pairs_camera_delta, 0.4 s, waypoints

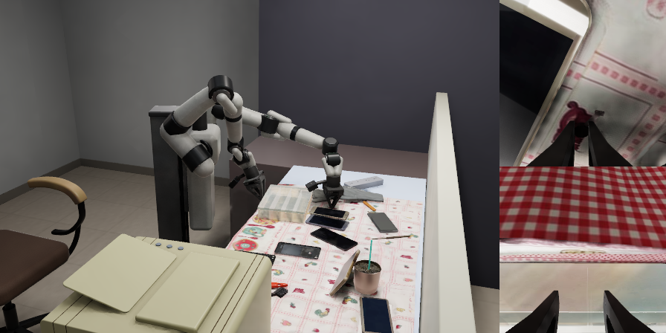R 48 121 1950, 38 90 22, 25 -33 91, 30. L 337 159 1947, 1 94 35, -9 -35 93, 9. Base. Camera 829, 0 -94 -34

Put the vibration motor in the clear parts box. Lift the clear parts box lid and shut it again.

R: position x=+0 y=+0 z=+0 rotation rx=+0.0 ry=-0.2 rz=-0.1 grip=-15 | L: position x=-10 y=-58 z=-15 rotation rx=-2.4 ry=+0.8 rz=+0.8 grip=-9 | base forward=+0 left=+0 turn_left=+0.0
